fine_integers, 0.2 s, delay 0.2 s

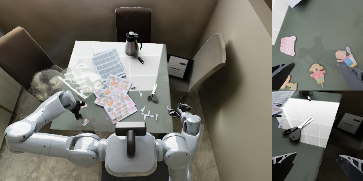R 352 -294 89, 76 25 -60, 28 -96 -3, 79. L 321 383 42, 6 -10 -99, -92 -39 -2, 79. Camera -133 -20 1183, 49 0 -87, 0 -100 0
35156,-29435,8909,-26501,-3615,-13206,7880,32124,38310,4236,25735,-17099,1656,7880

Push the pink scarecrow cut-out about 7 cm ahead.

35156,-29435,8909,-26501,-3615,-13206,7880,30263,41552,4002,26266,-17314,85,7880
